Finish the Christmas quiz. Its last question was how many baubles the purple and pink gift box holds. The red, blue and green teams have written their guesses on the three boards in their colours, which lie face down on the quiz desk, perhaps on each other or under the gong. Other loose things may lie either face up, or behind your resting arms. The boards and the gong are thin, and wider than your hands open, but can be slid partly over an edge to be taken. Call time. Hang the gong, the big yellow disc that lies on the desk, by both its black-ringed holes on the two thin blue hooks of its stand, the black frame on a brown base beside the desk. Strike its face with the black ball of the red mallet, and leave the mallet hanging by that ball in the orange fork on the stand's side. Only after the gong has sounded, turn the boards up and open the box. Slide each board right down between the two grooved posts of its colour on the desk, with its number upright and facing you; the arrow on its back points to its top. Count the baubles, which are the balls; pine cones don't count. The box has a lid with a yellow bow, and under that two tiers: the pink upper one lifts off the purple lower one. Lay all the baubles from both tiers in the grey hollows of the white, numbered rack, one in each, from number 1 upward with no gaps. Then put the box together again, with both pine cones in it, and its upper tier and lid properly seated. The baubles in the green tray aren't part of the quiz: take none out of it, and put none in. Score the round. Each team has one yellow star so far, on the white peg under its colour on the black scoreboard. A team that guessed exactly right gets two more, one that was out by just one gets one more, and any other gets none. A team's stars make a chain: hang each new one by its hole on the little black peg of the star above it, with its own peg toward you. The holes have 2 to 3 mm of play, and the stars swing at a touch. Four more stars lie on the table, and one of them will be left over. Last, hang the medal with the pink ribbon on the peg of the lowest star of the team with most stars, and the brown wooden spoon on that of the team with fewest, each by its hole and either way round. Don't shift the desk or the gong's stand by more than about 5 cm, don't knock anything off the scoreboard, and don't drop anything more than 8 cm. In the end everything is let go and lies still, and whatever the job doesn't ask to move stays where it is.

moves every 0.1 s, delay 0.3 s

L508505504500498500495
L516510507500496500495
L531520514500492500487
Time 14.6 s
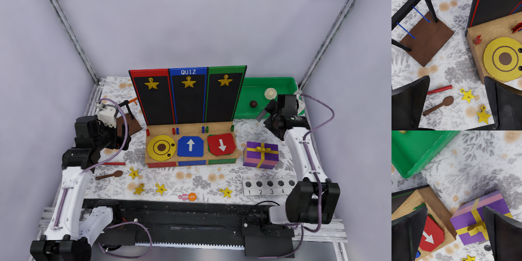C559 R579705379516578560577528443085 L428697363520559578597500476086

L539527521501488500491
L544530528502482500483
L545529533505477499489
L542525536507474498483
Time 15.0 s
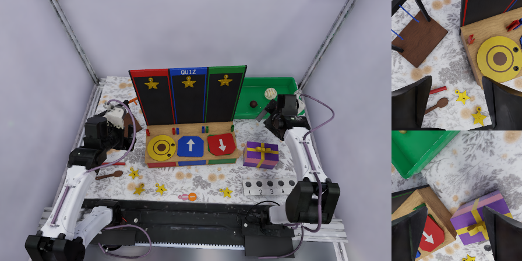C559 R579705379516578560577528443085 L436701364521561577597500474076

L540522536509473498490
L530515532510476497488
L525505529511479496494
L518492527512483495494
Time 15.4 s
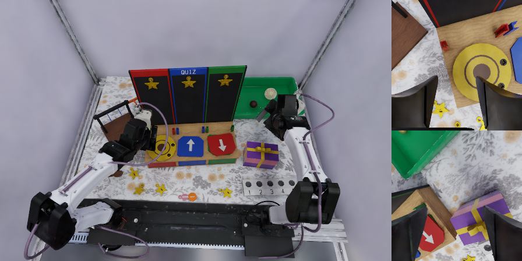C559 R579705379516578560577528443085 L453714369511565575598503483057

L516485525512486495500
L510484519510489495500
L505486513508492497500
L501487510506494497500
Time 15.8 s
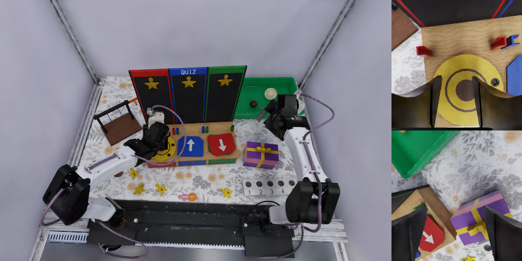C559 R579705379516578560577528443085 L461722374499564577600505497047

L501488509505495498500
L502488508505496498500
L502489508505497498500
L501491506504498499500
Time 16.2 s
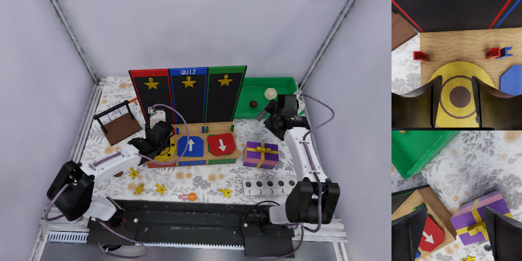C559 R579705379516578560577528443085 L463722375496562579600503503047

L501494504503499499500
L501497502
L501498501
hold
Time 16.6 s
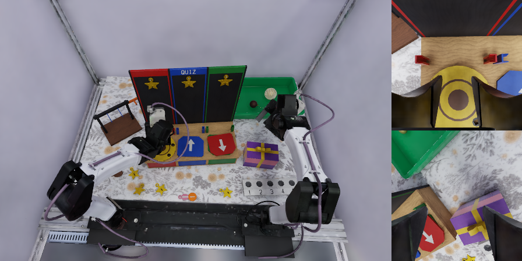C559 R579705379516578560577528443085 L463719377495559581600502505047

hold
hold
L499504507499500500500
L499507515
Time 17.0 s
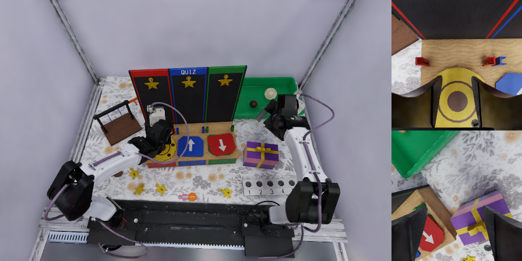C559 R579705379516578560577528443085 L464719378495558581600501506047

L498512521498499500500
L498517524
L498520518
L500521512498502500500
L502519506498503500500
L502519502498503500500
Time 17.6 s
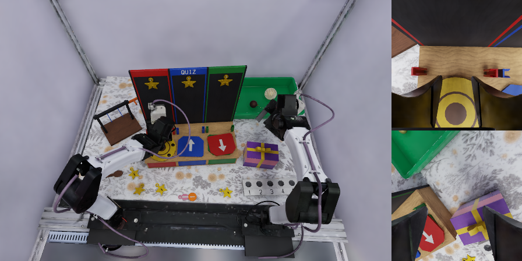C559 R579705379516578560577528443085 L463722383492558581600501509047

L500517499497503500500
L498515497497503501500
L496514495496503501500
L496515494496503502500
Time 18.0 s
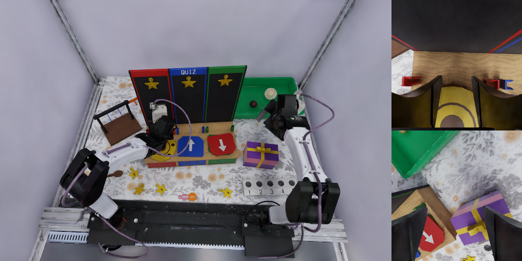C559 R579705379516578560577528443085 L465725386492557582600500510047

L495516493495503502500
L495516493495503502500
L495514493495503502500
L497509496497502501500
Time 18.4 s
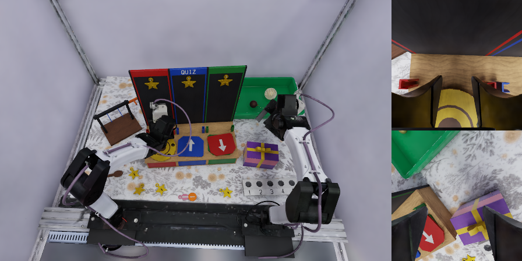C559 R579705379516578560577528443085 L465725387493556582600499509047

L499504498
L499504497
L499504497
L499504497
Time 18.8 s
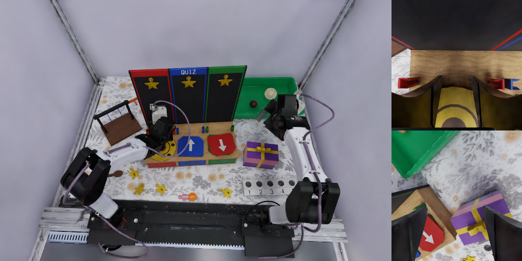C559 R579705379516578560577528443085 L464728386494558581600500507047

L498504497
L498504497
L498504497
L498504497
L498503497
L498503497
L499504494496500501500
L499504491494500501500
L499504488493500501500
L499503486492500500500
L499503487492500501500
L499503488493500501500
L500502490494500501500
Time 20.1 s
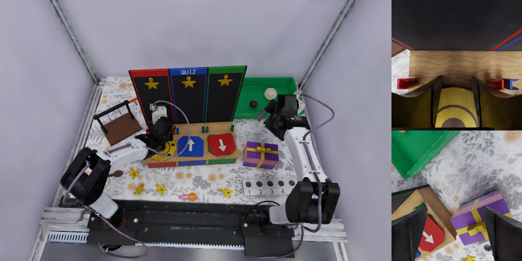C559 R579705379516578560577528443085 L464728386494559581600500507046

L500502491495500501500
L500503491495500501500
L500502491495500501500
L499502491495500501500
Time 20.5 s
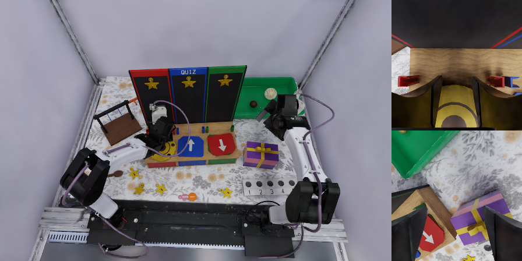C559 R579705379516578560577528443085 L464728385494560580600500507046

L499502493496500501500
L498502494
L499502497
L499502498
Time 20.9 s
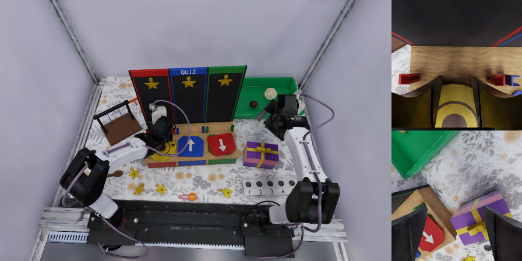C559 R579705379516578560577528443085 L464728384494562578600500508046

L500502499
L500502499
L500502500
L500502499
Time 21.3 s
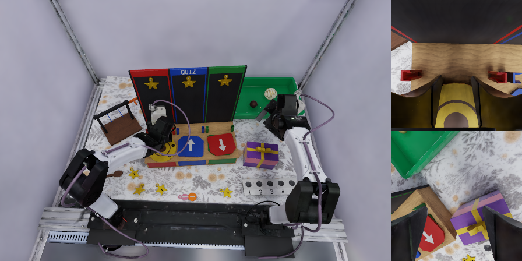C559 R579705379516578560577528443085 L464728383493563577600500508046

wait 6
L501502491495501500500
L502503482490501499500
L502503476486500499500
L503503472484501498500
L503503477487501499500
L502503484491501498500
L502503489495500498500
L502502492496500498500
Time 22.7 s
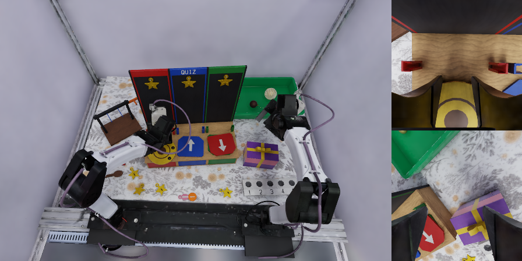C559 R579705379516578560577528443085 L464728379493570571600502508046

L502502494497501498500
L502502494497501499500
L502502495
L502502496
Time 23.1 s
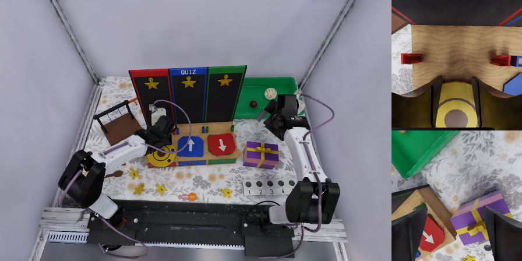C559 R579705379516578560577528443085 L463728377493573568600502509046

L502502496
L502502497
L502502497
L502502498
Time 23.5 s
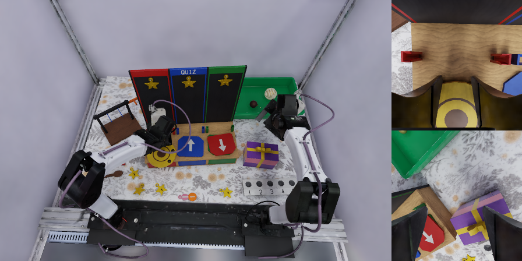C559 R579705379516578560577528443085 L463728377493573568600501509046

L502502498
L502501498
L502501498
L502501498
L502502498
L502501498
L502501498
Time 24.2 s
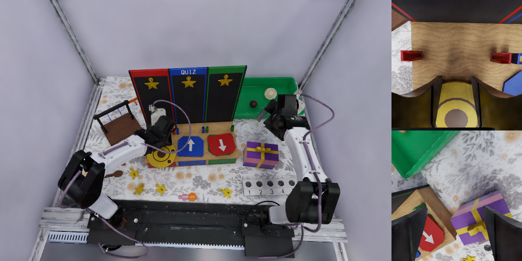C559 R579705379516578560577528443085 L463728376493574567600501509046

L502501498
L504492501502501497500
L506483504505501495500
L507469506509501493500
L508455511515500490500
L508448512518500491500
L509443515522499492500
L510451506521502500500
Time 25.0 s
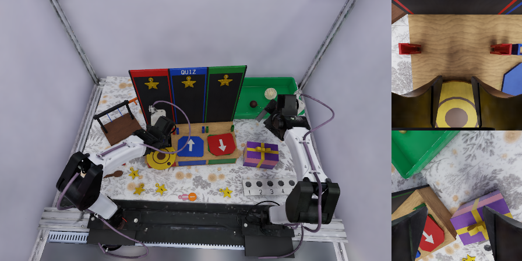C559 R579705379516578560577528443085 L464728373496577564600501506046

L510460496519504508500
L508469484518506519500
L505474477518508527500
L503475476519508532500
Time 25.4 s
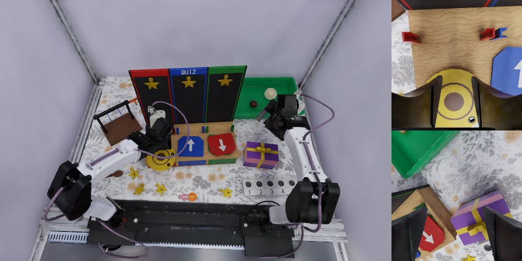C559 R579705379516578560577528443085 L466721367501575566600499500046

L501475477519508534500
L500476483519508535500
L503477486519508534500
L509475491520509532500
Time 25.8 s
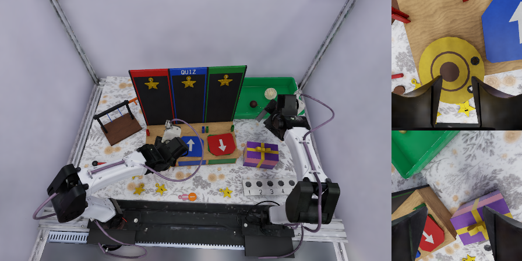C559 R579705379516578560577528443085 L470721352494573569595526480046

L513474493520510529500
L517476496520511528500
L518478497519512527500
L520481500517514527500
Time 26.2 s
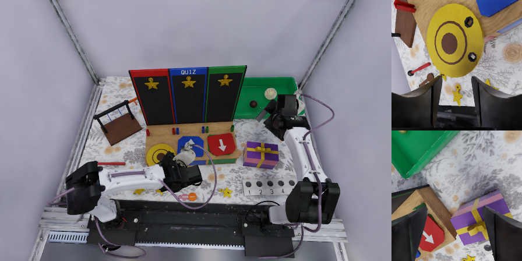C559 R579705379516578560577528443085 L468723339478564573569563465046

L522482501516516526500
L523484506514515522500
L525485510513515517500
L525487514512513510500
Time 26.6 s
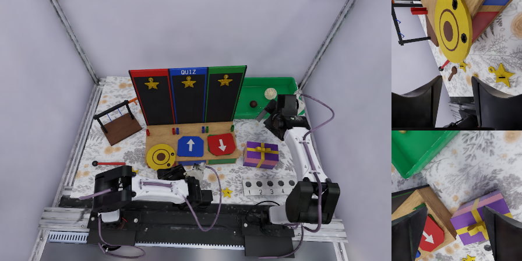C559 R579705379516578560577528443085 L469722332466548581529587461046

L524488515511512505500
L524489515510510499500
L524491514509509495500
L524492514509508492500
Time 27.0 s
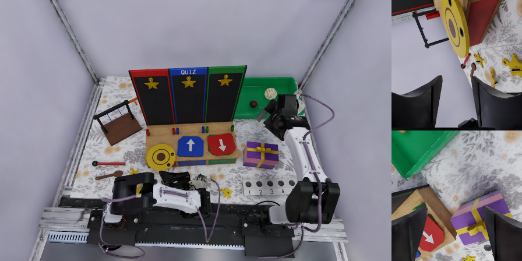C559 R579705379516578560577528443085 L470721331463537585505592462046

L524493513509508491500
L524494513509507490500
L524494513509507490500
L522495512508507491500
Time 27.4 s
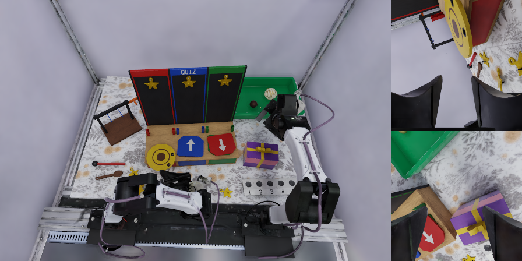C559 R579705379516578560577528443085 L470720331463535586499593462046

L517497510507505492500
L511499508506504494500
L507499505504503496500
L504500503502502498500
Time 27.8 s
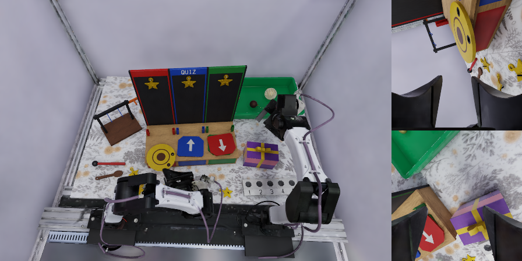C559 R579705379516578560577528443085 L473719332467533589502594466046

hold
hold
hold
L498500499
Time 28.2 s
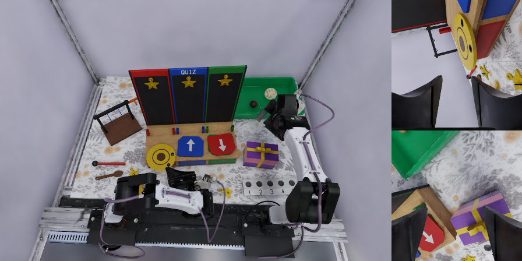C559 R579705379516578560577528443085 L476719334472531591505595469046

L498500499
L498500499
L498500499
L498500499
L498500499
L498500499
L495508499500499500500
L492516498
L488523500501499500500
L488527502502499498500
L490525508502499497500
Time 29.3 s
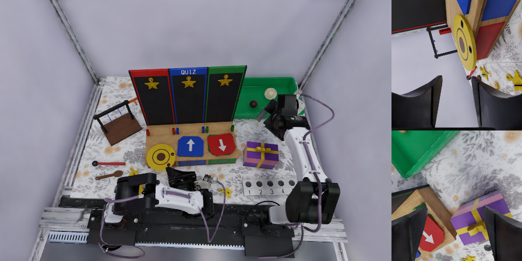C559 R579705379516578560577528443085 L476719334472531591504595469046

L492520513502499496500
L493515519502499496500
L494511522502500497500
L496508522502501497500
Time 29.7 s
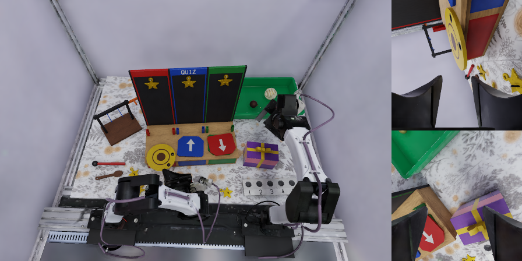C559 R579705379516578560577528443085 L472725334471530591502595469046

L497505522502502496500
L499502521503502495500
L499501520503502495500
L503499515504502495500
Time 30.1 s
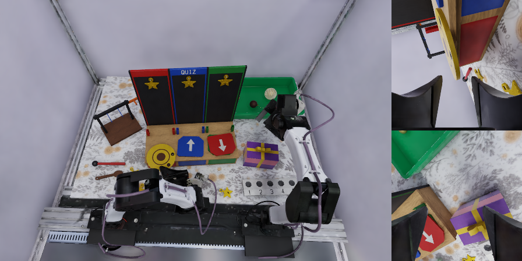C559 R579705379516578560577528443085 L468730340469530590502595468046

L504498510503502496500
L506496506504502496500
L504495504504502497500
L502495504504501497500
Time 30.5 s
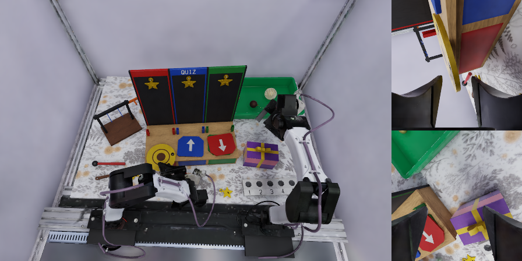C559 R579705379516578560577528443085 L466731344469531590503595468046

L502495503503501497500
L502495503503500497500
L501496502502500497500
L500498502
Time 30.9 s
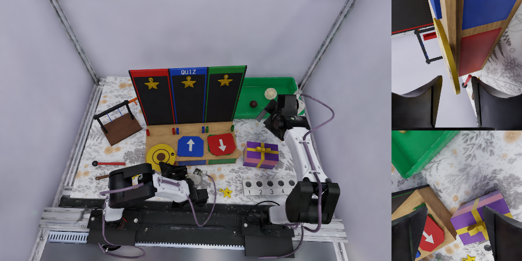C559 R579705379516578560577528443085 L467731345471531591503595469046

hold
hold
hold
hold
